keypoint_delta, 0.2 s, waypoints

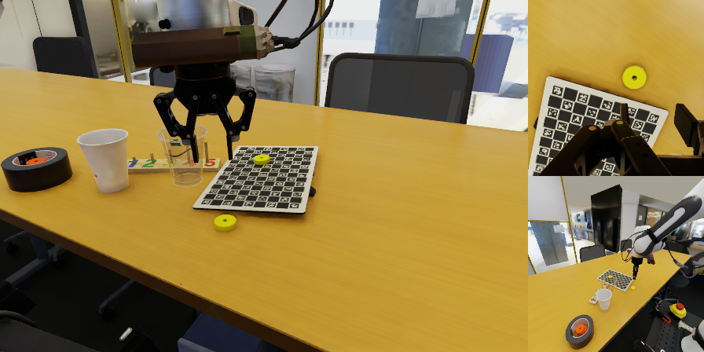R -78 204 489, 4 100 1, -100 4 -8, 48. Camera 332, 0 44 90, 100 1 0

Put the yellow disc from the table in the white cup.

R516565498486502496495497500
